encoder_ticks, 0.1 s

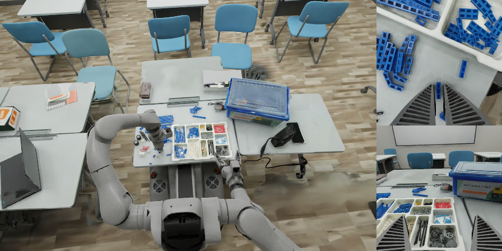R joints -167 -43 22 -164 40 -8 -35, 362 -249 158, 93 2 -37, 2 -100 -3, 119. L joints -34 22 141 -98 -97 50 -16, 470 148 18, 0 0 -100, -92 -39 0, 15. Camera -129 -33 1271, 53 -1 -85, -5 -100 -3
143,1558,2293,179,2504,1958,1648,119,1664,2297,3650,934,948,2613,1867,15

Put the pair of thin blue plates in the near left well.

143,1558,2293,179,2504,1958,1648,119,1668,2296,3651,936,949,2611,1869,16
